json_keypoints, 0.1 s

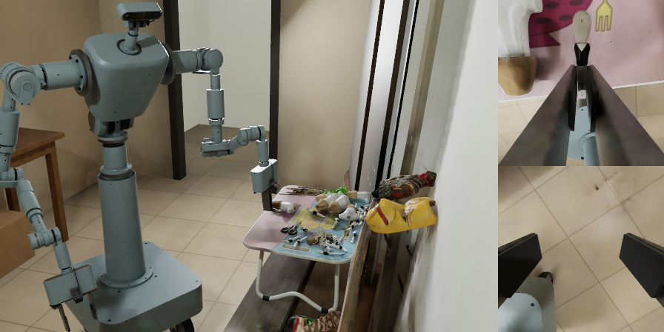R 443 -396 -203, 35 1 -94, -1 -100 -2, 88. L 567 344 42, 9 5 -99, 36 -93 -2, 9. Base. Camera 1851 -857 855, -71 61 -34, 65 76 0
{"right": {"points": [401.9, -397.9, -90.6, 444.2, -342.3, -202.1, 442.7, -449.9, -204.4]}, "left": {"points": [556.5, 338.3, 161.2, 572.2, 331.0, 41.6, 561.8, 357.8, 42.0]}, "base": [0.0, 0.0, 0.000]}

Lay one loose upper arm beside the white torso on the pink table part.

{"right": {"points": [402.0, -397.8, -90.7, 444.2, -342.3, -202.1, 442.7, -449.8, -204.4]}, "left": {"points": [558.8, 336.9, 154.2, 574.0, 333.2, 34.8, 566.8, 351.8, 34.9]}}
